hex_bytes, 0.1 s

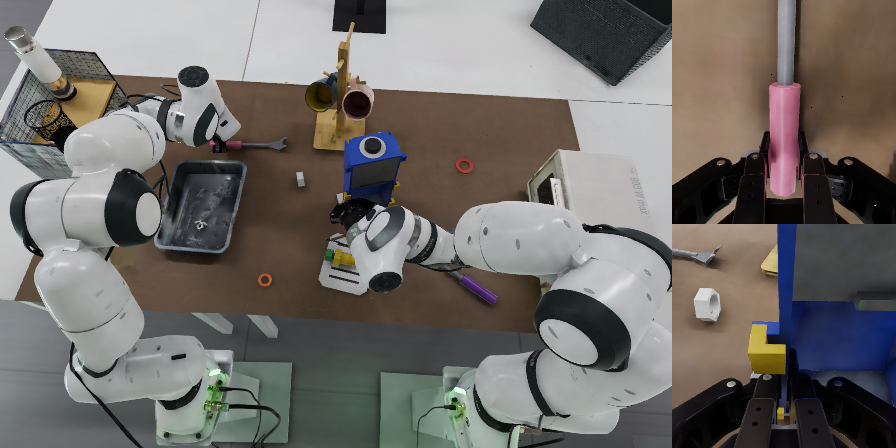R 43 964 514, -21 51 84, 97 0 25, 7. L -338 1030 739, -5 99 16, 3 16 -99, 24. Camera 1045, 1 91 41, 100 -1 0

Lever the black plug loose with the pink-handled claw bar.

800800800800800800FE87F98027FF800800800FFD
